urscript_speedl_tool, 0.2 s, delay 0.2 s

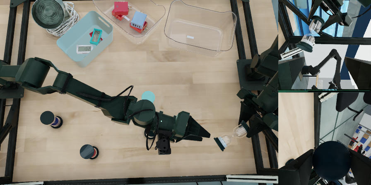R 319 725 94, -45 57 -69, 11 -73 -68, 46. L 183 699 70, 95 -1 -32, 0 -100 2, 80. Camera 909, 1 96 27, 100 -1 0

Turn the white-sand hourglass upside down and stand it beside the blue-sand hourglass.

speedl(in_tool([-0.019, 0.002, -0.005, -0.18, -0.15, -0.08]), a=5) # right
rq_move(255) # right
speedl(in_tool([0.000, 0.003, -0.001, 0.01, -0.01, 0.02]), a=5) # left
rq_move(0) # left
